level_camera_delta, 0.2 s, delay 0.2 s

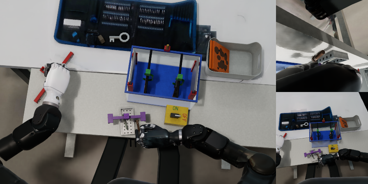R 4 1252 188, -53 68 50, -75 -10 -65, 14, tips -33 91 166, -35 131 177, -33 94 115, -52 95 112, -70 99 108. L -304 1166 385, -45 63 63, 64 -27 72, 31, tips 4 90 164, 5 143 177, 14 99 111, 32 102 111, 50 107 111. Camera 1279, 0 97 25, 100 0 0

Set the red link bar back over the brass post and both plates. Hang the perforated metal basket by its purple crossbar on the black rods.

R500500500500500500506t500500500i500499500 L478512518488490503507t500500500i500499500
